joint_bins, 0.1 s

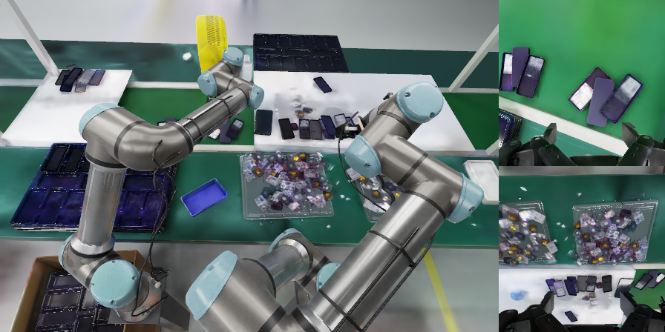R joints 44 -128 111 -95 -71 -41, 367 -363 431, 47 -2 -88, 2 100 -1, 88. L joints 57 -52 64 -99 -79 130, 714 66 163, 6 19 -98, 30 -94 -17, 88. Camera -161 -42 1039, 57 -2 -82, 1 -100 3

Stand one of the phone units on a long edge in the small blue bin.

128 128 128 128 128 128 255 127 133 125 128 128 138 255
